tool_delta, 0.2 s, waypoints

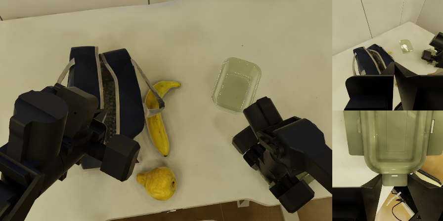R 215 874 244, 3 100 5, 58 2 -81, 37. L -103 593 263, 37 60 71, 89 0 -46, 0. Camera 923, 0 91 42, 100 0 0

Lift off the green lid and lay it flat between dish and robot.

R498501529500500500489 L500500500500500500500
